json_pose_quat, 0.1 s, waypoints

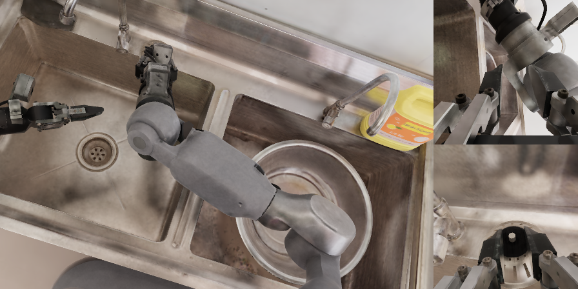R 620 177 26, 83 25 -50, 28 -96 -1, 24. L 384 222 130, 52 -84 -16, -9 -24 97, 27. Camera 139 49 863, 34 -9 -94, 29 -94 19
{"right": {"position": [0.620, 0.177, 0.026], "rotation": [0.075, -0.858, -0.122, -0.493], "gripper": 0.024}, "left": {"position": [0.384, 0.222, 0.130], "rotation": [0.603, 0.749, 0.130, 0.240], "gripper": 0.027}}

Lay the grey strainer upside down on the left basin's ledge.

{"right": {"position": [0.592, 0.166, 0.042], "rotation": [0.076, -0.860, -0.125, -0.489], "gripper": 0.025}, "left": {"rotation": [0.605, 0.749, 0.131, 0.238], "gripper": 0.040}}
